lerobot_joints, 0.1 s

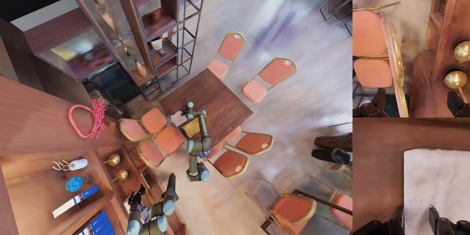R joints 56 -38 59 -104 -78 -30, 740 -521 29, 1 26 -97, 7 96 26, 40. L joints 73 -128 113 -104 -82 -16, 370 311 431, 49 0 -87, -1 100 -1, 87. Camera 488 -211 1445, 19 -14 -97, -59 -80 0
{"right_j1.pos": 55.8, "right_j2.pos": -38.1, "right_j3.pos": 58.9, "right_j4.pos": -103.8, "right_j5.pos": -77.7, "right_j6.pos": -30.2, "right_grip.pos": 45, "left_j1.pos": 72.7, "left_j2.pos": -127.7, "left_j3.pos": 112.7, "left_j4.pos": -104.0, "left_j5.pos": -82.4, "left_j6.pos": -15.7, "left_grip.pos": 100}

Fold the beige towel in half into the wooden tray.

{"right_j1.pos": 55.8, "right_j2.pos": -37.9, "right_j3.pos": 59.2, "right_j4.pos": -104.2, "right_j5.pos": -77.6, "right_j6.pos": -30.2, "right_grip.pos": 46, "left_j1.pos": 72.7, "left_j2.pos": -127.7, "left_j3.pos": 112.7, "left_j4.pos": -104.0, "left_j5.pos": -82.4, "left_j6.pos": -15.7, "left_grip.pos": 100}
